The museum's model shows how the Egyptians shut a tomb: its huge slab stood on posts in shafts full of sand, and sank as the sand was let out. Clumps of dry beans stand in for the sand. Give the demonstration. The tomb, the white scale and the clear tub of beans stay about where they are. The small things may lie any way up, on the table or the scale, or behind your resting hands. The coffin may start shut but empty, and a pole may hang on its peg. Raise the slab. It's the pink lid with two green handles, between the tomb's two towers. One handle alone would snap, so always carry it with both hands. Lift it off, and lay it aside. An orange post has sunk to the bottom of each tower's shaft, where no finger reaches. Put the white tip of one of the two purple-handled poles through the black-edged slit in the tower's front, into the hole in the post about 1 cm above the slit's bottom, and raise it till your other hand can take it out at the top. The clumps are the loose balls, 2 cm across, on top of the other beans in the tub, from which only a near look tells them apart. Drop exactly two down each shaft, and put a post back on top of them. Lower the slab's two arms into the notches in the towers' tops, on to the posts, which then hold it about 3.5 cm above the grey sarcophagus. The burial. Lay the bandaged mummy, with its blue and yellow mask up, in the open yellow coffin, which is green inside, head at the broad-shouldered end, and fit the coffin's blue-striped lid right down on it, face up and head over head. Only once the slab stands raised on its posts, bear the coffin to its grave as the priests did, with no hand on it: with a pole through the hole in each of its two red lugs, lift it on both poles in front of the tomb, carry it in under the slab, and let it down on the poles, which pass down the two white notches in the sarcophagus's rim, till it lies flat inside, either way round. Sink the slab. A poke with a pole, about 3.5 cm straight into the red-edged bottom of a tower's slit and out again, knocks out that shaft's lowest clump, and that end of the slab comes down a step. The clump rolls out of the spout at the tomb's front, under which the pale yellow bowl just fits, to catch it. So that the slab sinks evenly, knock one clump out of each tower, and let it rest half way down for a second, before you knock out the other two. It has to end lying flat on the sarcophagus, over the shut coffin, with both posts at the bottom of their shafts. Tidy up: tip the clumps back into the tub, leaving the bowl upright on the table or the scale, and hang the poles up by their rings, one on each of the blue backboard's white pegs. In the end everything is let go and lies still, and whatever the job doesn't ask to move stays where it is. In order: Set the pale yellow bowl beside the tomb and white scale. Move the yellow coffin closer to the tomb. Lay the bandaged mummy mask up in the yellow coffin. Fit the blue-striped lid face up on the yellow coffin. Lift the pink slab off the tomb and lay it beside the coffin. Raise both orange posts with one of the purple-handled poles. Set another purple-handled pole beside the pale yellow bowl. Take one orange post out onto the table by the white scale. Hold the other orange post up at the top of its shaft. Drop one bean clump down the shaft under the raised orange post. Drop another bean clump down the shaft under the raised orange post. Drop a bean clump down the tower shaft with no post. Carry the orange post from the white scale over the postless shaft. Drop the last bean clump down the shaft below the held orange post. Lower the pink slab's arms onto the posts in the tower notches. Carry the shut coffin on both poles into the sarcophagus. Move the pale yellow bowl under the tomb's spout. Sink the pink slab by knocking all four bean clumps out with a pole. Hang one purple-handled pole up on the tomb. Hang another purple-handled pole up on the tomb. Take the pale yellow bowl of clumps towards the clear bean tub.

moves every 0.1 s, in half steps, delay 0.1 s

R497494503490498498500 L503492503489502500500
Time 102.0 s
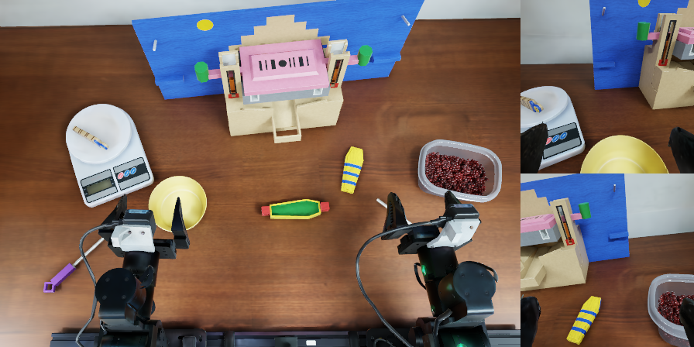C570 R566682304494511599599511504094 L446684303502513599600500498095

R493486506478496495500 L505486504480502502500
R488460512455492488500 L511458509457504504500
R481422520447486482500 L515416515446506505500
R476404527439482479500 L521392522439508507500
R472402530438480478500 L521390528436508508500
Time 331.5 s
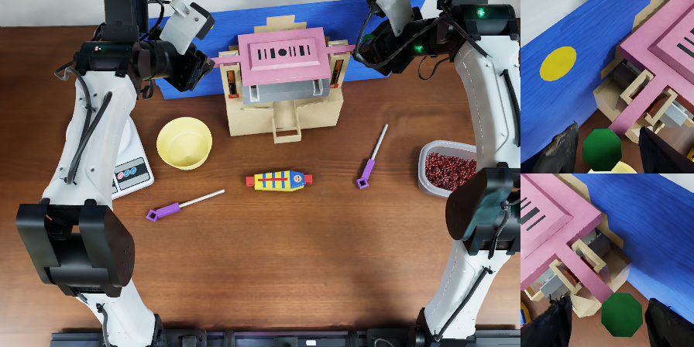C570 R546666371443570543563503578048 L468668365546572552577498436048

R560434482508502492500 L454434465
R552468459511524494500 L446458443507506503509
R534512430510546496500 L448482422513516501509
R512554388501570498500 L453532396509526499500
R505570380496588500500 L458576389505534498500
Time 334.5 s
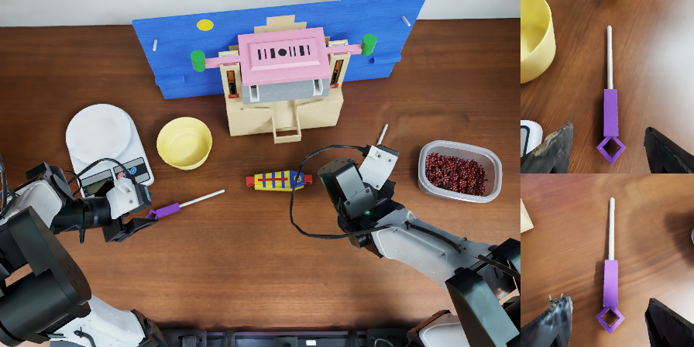C570 R551711324533567566591496458048 L440713308569567527536500407056

hold
R501508507 L507508503
R505516513 L516514504
R516532528500502500500 L531530509
R523544538498502499500 L540540513
R522546535 L541540511493494495500
R513538531 L536532507492492494500
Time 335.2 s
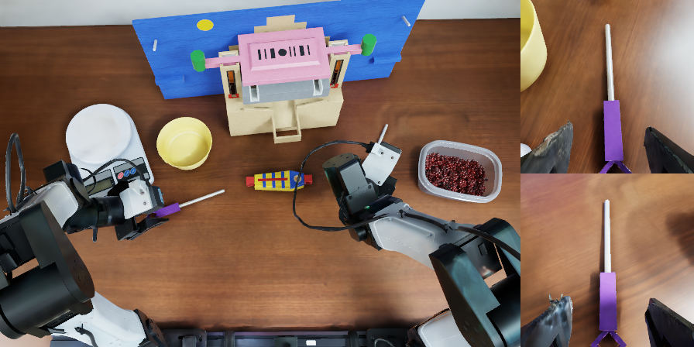C570 R555718329536567565589497454048 L446719310569567527533504406056

R503522525498494499500 L522520505491492496500
R497512523498494499500 L516512504491492496500
R494502519 L506506502494494498500
R492496518 L502502501494494498500
R493496517 L499500502496496498500
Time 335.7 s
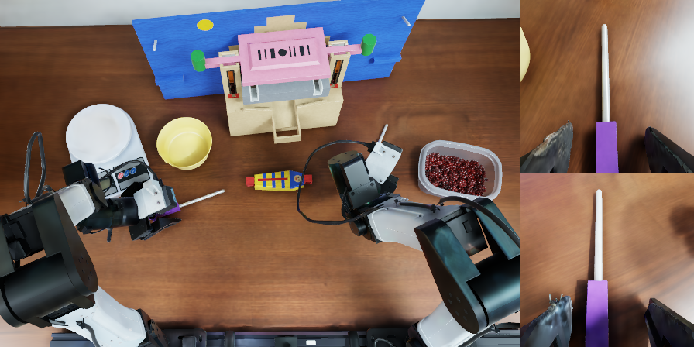C570 R557721331537567564589495454048 L449723310569567526534501406056

R491496516
R491496516
R492496514 L498498504
R492496510 L498498504
R492496508 L498498504
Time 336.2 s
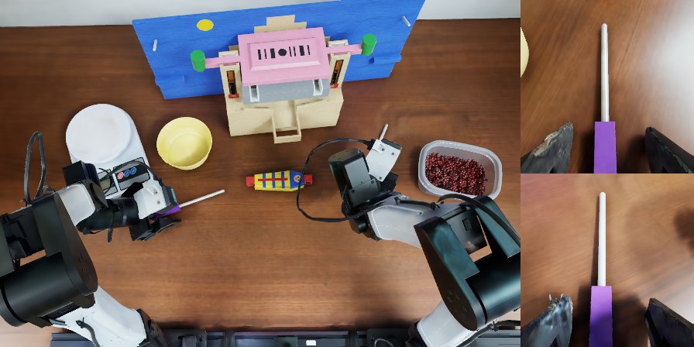C570 R556721332536567565589495455048 L449723310569567526535500406056

R496496505 L498498504
R498496504 L498498504
R499496502 L498498504
R499496502 L498498504
R499496502 L498498504
R501496503
R501496503
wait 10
R500498500502500501460 L500500500500500500460
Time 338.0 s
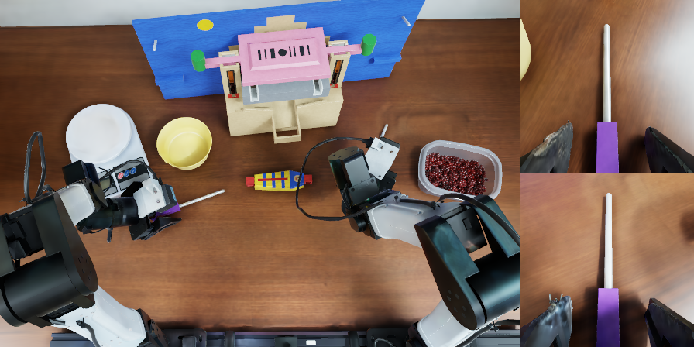C570 R556721333535568565590496456048 L449722311569567526536500407056

R500498500502500501460 L500500500500500500460
R501500498500500500474 L500500500500500500464
R502502496500500500487 L500500500500500500483
R502500496500500500488 L500500500500500500487
R502502496498500499488 L500500500500500500487
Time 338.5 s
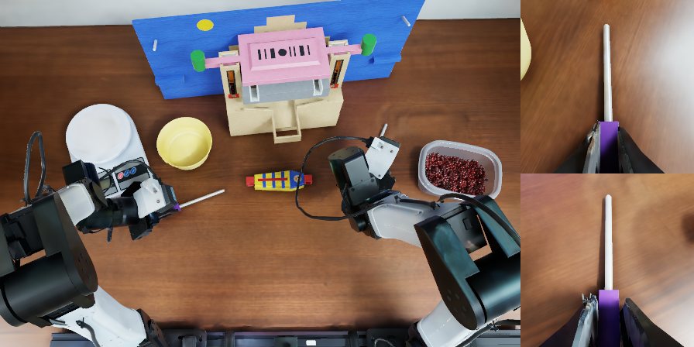C570 R555721333535567566590496456014 L449722311569567526536500407014

R502502496 L500500500500500500487
R502490496 L500490500
R502478496 L500482500
R501448498 L500458500
R498424506 L500434500
R473418487508492512490 L510420498503488499490
R451428462511484520490 L521420496502474496490
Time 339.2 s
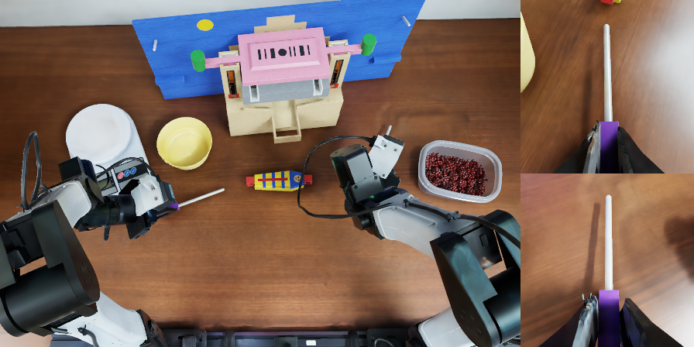C570 R556713331535568564590494456014 L449715311569567527537500407014

R424456416508474527490 L558438470489448485490
R407488376499464532490 L589462442477424473490
R398502360496462535490 L608482424462408460490
R398502360496462540490 L604496422451394451490
R397500362498464540490 L596514425445384451490
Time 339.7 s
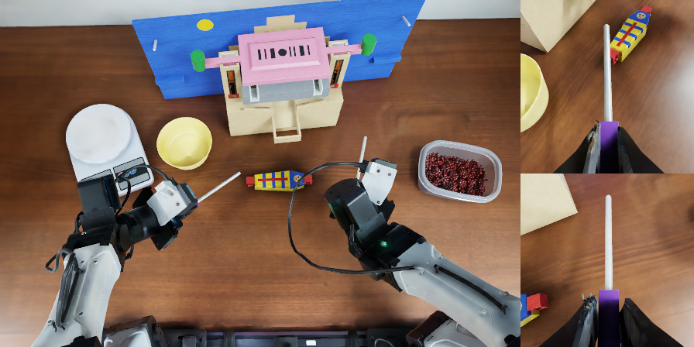C570 R540703310506567574597514480014 L467702304563559551563500422014

R405500360496464540490 L593522428445370451490
R423514383496474535490 L589524433448356452490
R444526407495482528490 L582522439452340454490
R477540445494494515490 L555528458465344459490
R496540474497502507490 L532530475480352466490
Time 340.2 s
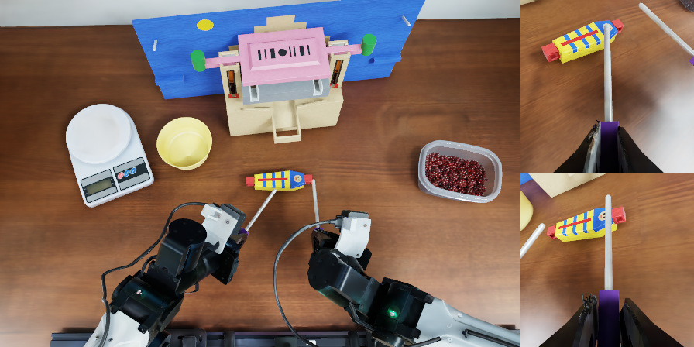C570 R523704289475565571594534502014 L489706288551568553585472455014

R506530490499506502490 L507518499498372473490
R508528490 L490498524515398476490
R508520490 L473480543520424478490
R508518492 L466472544520450484490
R508518492 L472480530516470494490
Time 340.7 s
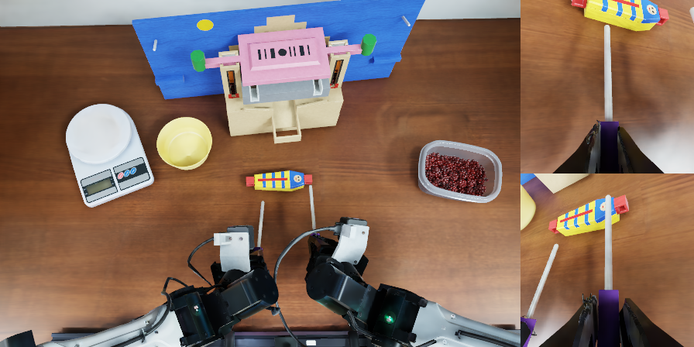C570 R523705288475564572593536500014 L493712284528570566593464498014

R508518492 L480484522514480497490
R506514492 L482486518513484501490
R502508494 L482488516512488503490
R503504499 L483492515510490502490
R503504499 L489494511507494503490
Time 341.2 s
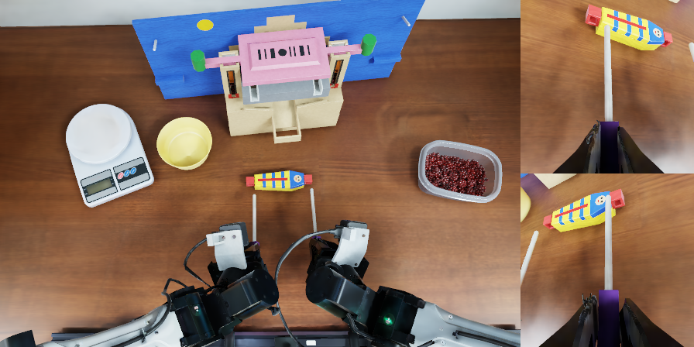C570 R524707287476565572594535500014 L492710286524566571592462504014

L491498505504496502490
L493500501
L496502500
L496504498
L496506498
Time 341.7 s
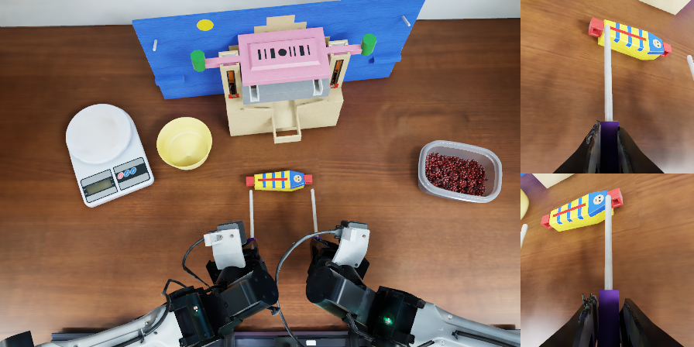C570 R524708287476565572594535500014 L491709287522564574592462505014

L497506497
L499506497
L499506497
L499504497
L499504497
L499504497
L499504497
L499504497
L499504497
L499504497
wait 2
R498506499 L499510497
R496514498 L499518497
R497534497 L498534495
R496546494503502499490 L499544491
R502544501 L496540498
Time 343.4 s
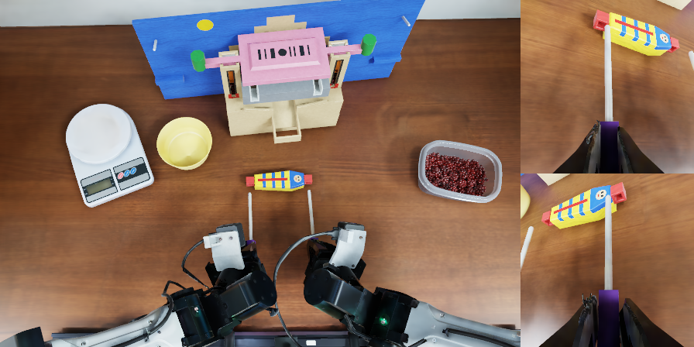C570 R522712287474564572593536501014 L490714286522565573592462505013

R504534510 L497528507
R506516516 L503512514
R506510516 L500508515
R506506511 L500504511
R504504506 L500502506
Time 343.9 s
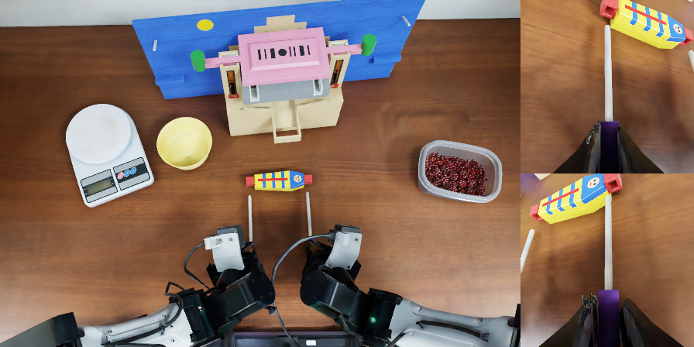C570 R522716288476563573593536500014 L490718287522565573592461506013

R503504503 L502500505
R502502505 L502498505
R503502503 L502498505
R503502503 L501498507
L502498505
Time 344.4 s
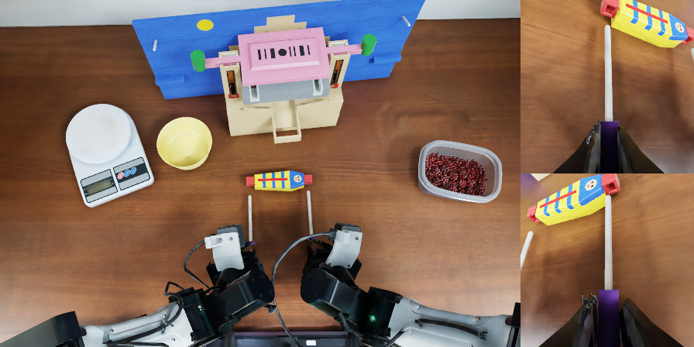C570 R522716289476564573593536499014 L490718288522565573592462506013

hold
hold
hold
hold
R498500504 L500498504
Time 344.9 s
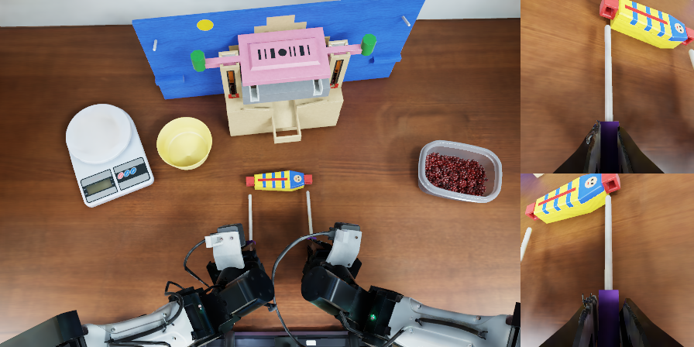C570 R522716289476564573594535500014 L490718288522565573593462505013

R500500506 L501498507
R500502511 L502498512
R500504515500502500490 L503500514
R500506515 L505498515
R499504517 L506498516502504501490
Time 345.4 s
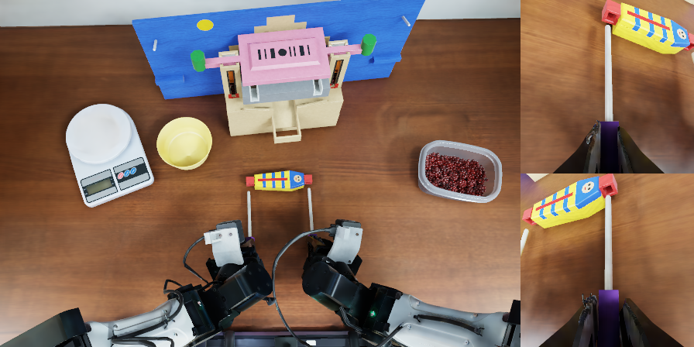C570 R523717291477564573594535499014 L489718290522565573592462506013

R495500511 L508496512
R493498506 L507496505
R492498503 L504496500
R494496504 L504496502
R494496504 L504496502
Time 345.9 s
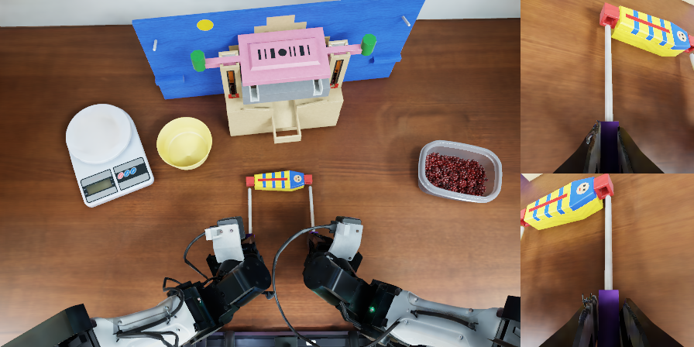C570 R524717292477565572594534499014 L490718291522564573593463504013

R494496504 L504496502
R494496504 L504496502
R495496502 L504496502
R495496502 L504496502
R495496502 L504496502
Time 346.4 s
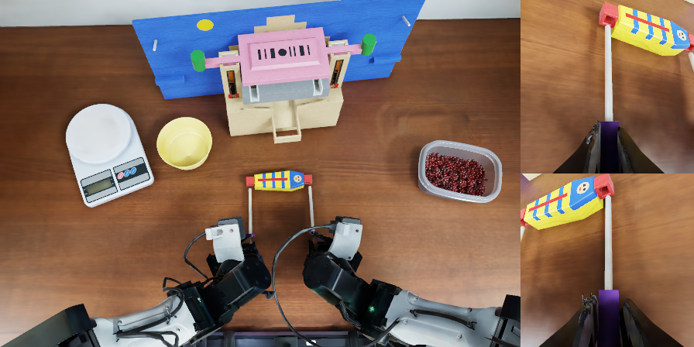C570 R523718292477565572594534499014 L490718291523565573593463504013

R495496502 L504496502
R495496502 L504496502
R495496502 L504496502
R495496502 L504496502
R497496503 L504496502
L504496502
L504496502
L504496502
L504496502
L502496501
hold
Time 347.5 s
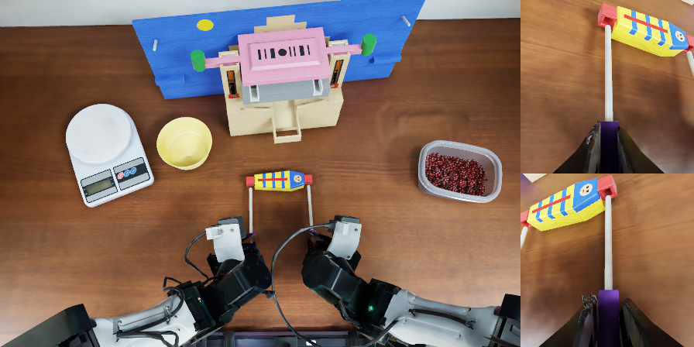C570 R523717293477565573594535499014 L490718292523564573593463504013

hold
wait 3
L499502502
R500500504 L498502504
R501498509 L499504508
R499500513 L496506514
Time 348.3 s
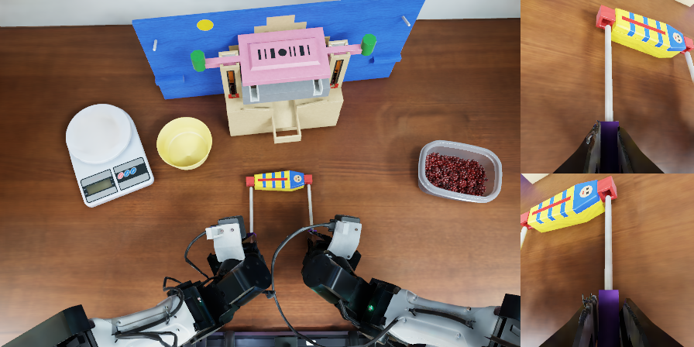C570 R523717293477564573593536498014 L490718292523564573592462504013

R498502514 L499506519
R498504516 L499508519
R498504516 L500508520
R498504516 L500506520
R499504513 L500506515
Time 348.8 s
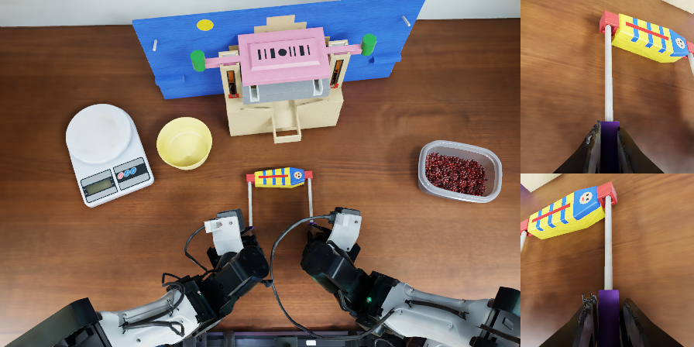C570 R523717297477564573593536498014 L490718296523564574592461505013

R499504508 L500506511
R499504502 L500506506
R498504499 L500506504
R499504497 L500504504
L498504504
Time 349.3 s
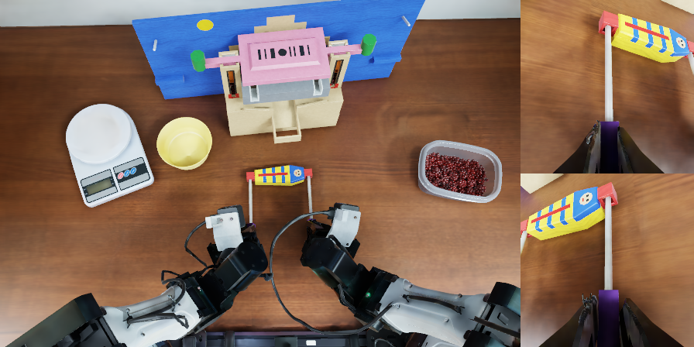C570 R523717298477564573593536498014 L490718297523564573592462505013

L499504502
hold
hold
hold
hold
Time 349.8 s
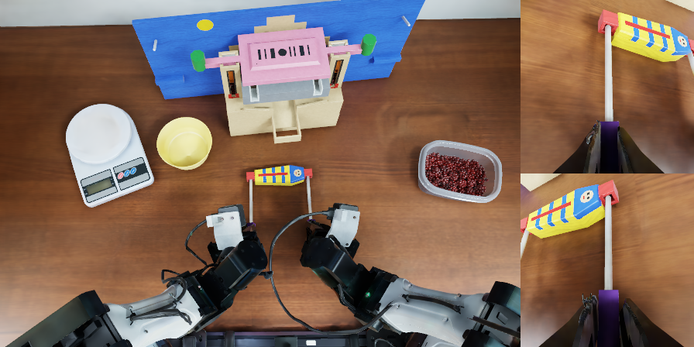C570 R522717298476565573594535499014 L490719297523564573593462504013

hold
R503500503 L498500504
R503500508 L498500506
R502500512 L499500508
R498500514 L501500509
R499500513 L501500509
R498500510 L501500509
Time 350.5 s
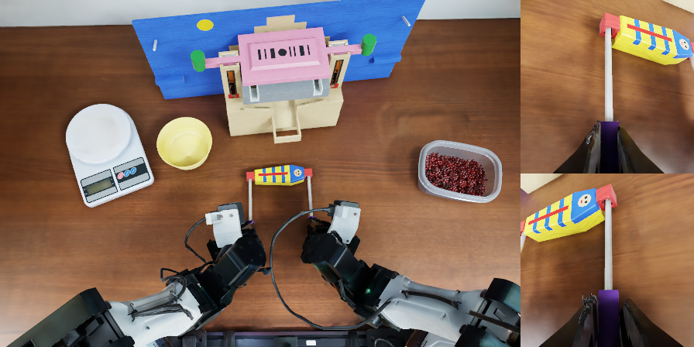C570 R523717300477565573594535499014 L490719299523564573592462504013

R498500506 L501500507
L500500504
L502500501
hold
hold
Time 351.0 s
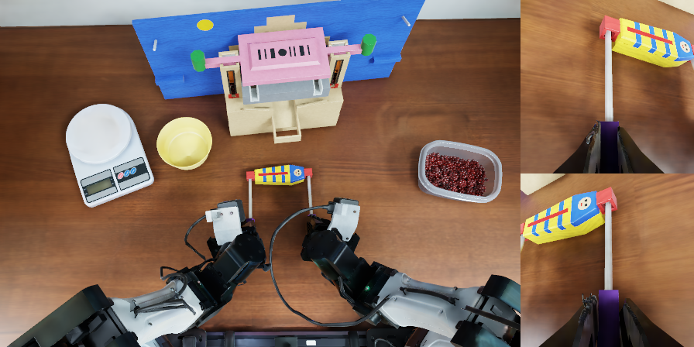C570 R523717301477565573594535499014 L490719300523564573592462504013

R500500500501498498490 L500498500
R502500501 L499498502500502504490
R504500502501494492490 L497498503501506509490
R506500502501492487490 L493500501501508513490
R507500503502488486490 L491500501500510515490
R509498504502488484490 L490498502502512516490
R510498502503486482490 L490498502502514516490
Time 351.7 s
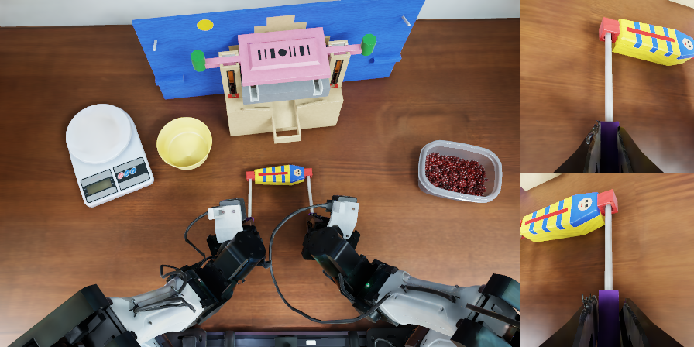C570 R524718302478565572596529504014 L489719300521566572595469500013

R509498499503486482490 L491498501501514518490
R509498499502486484490 L491498501501514518490
R509496499502486484490 L491496501502514516490
R509496499502486484490 L491496501502514516490
R509496499502484484490 L491496501501514518490
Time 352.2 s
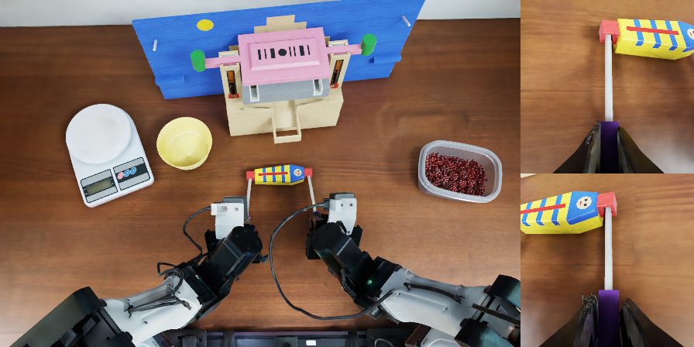C570 R526718303479567572598518512014 L487719301520567571597479492013

R508496501502486484490 L492496503502514516490
R508496501502486484490 L492498503502512516490
R506496500501488487490 L494498500501510513490
R505496498502490490490 L494496500502508510490
R503496497500494494490 L496498500501506507490
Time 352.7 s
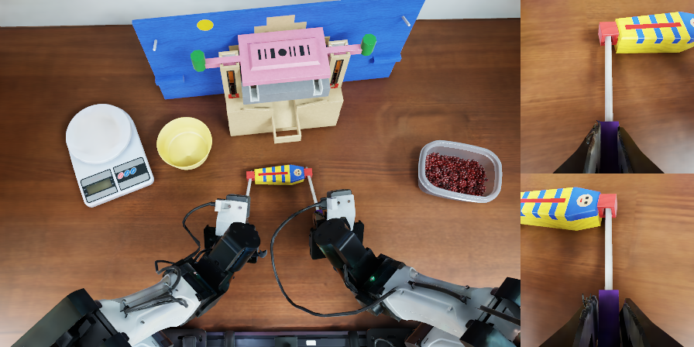C570 R527718304480568571598509519014 L485719302519568570598488486013

R502498496 L497498503
R501496498 L500498506
R500498496 L502498512
R499498497 L504500517
L503500519
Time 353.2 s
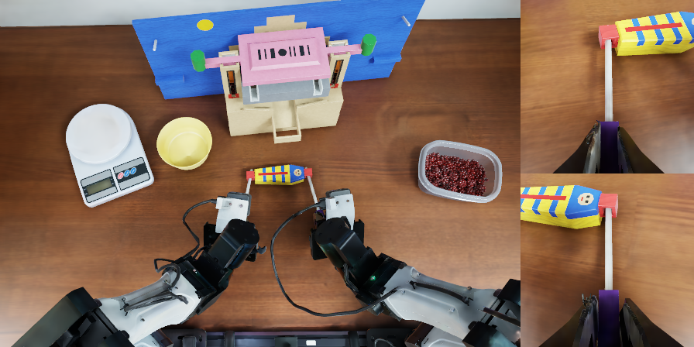C570 R527717304480568570598507521014 L485719304518569570598490484013

L503500519
L504500517
L504500517
L504500517
R499498502 L505500513
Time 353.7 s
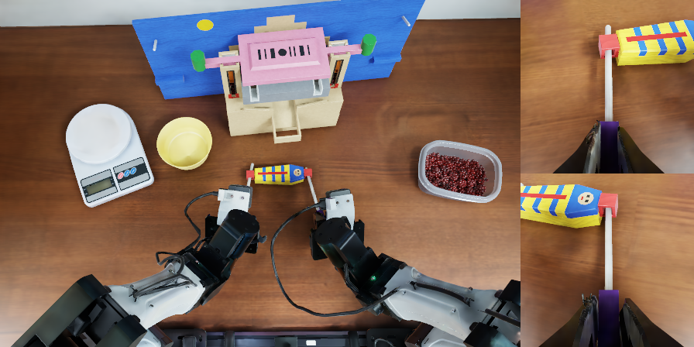C570 R527717303480568570598507521014 L485719307518569570598490484013

R498500504 L505498509
R498500510 L503498503
R496500516
R495500522
R494504524
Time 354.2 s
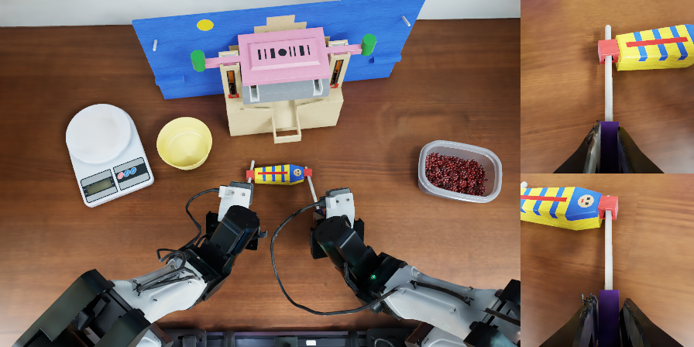C570 R527717304480568570598507521014 L486719308518569570598490484013

R494504524
R494506524
R494504524
R495504522
R497504518
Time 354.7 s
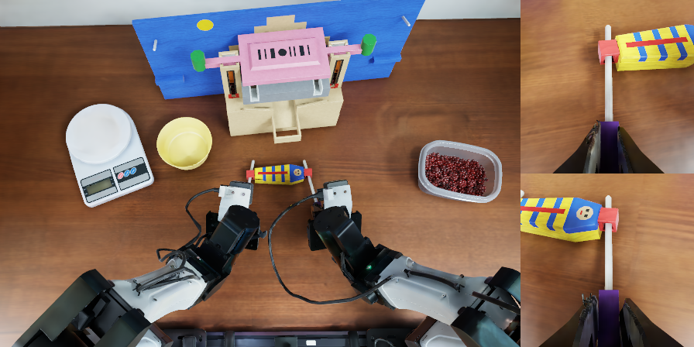C570 R526717308480568570598507520014 L486719308518569570598490484013

R496504516
R497506512
R496504509
R497504507
R497504507
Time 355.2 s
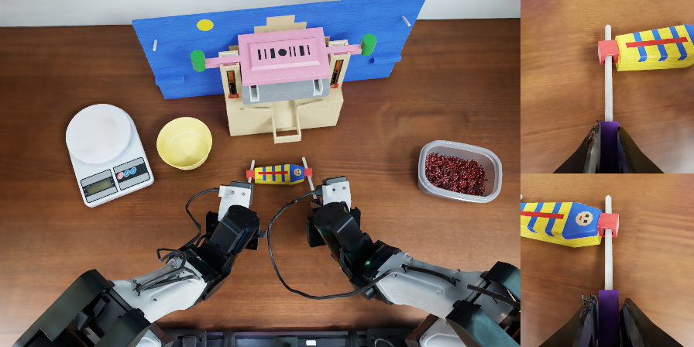C570 R526717310480568570598507520014 L486719308518569570598490484013

R497504507
R498504506
R498502504
hold
hold
hold
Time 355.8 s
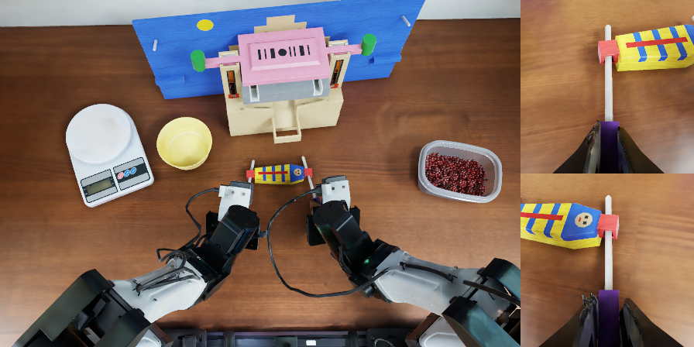C570 R526718310480568570598507520014 L486719308518569570598490484013

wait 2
R498492499502502505490 L503490499505496493490
R499482497505504509490 L503480497509492489490
R500458500510512522490 L513458490514484478490
R501434503515518532490 L516442483515478469490
R507414499510518532490 L519426480510474472490
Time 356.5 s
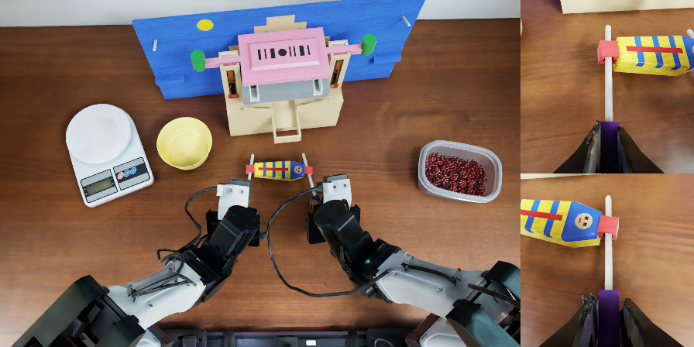C570 R526713312479563574598513517014 L488712310519561577598482490013

R512408492504512528490 L519424480503474477490
R512402492502508522490 L526404496505472478490
R508386508505508524490 L524386510512468477490
R504384510506508522490 L519388512511468479490
R505390509504506521490 L514392512510472482490
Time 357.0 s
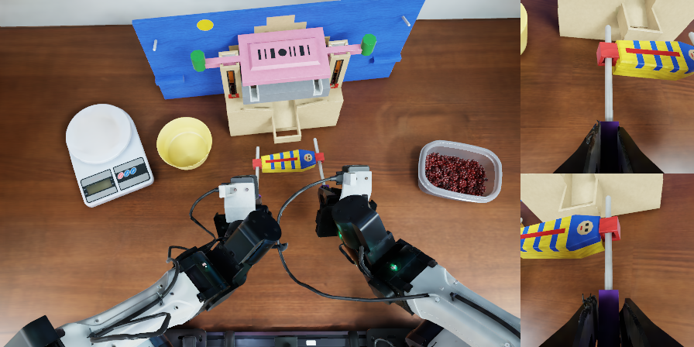C570 R528694311476560576597523512014 L494696307516560578596473500013

R504398512502504516490 L510396517508478486490
R506402516502502512490 L509398521509484489490
R502422527501502509490 L503420529506488492490
R499440534501500507490 L498442536504492495490
R496468531 L492472536501494498490
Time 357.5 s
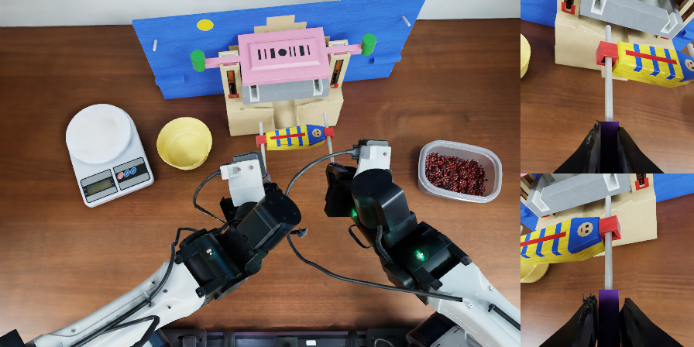C570 R529678316475558577595529509014 L497679311514557581594467507013

R496492524496498500490 L492496529
R500502511 L496508516496500505490
R500498504 L499506508
R503496499
R503494499
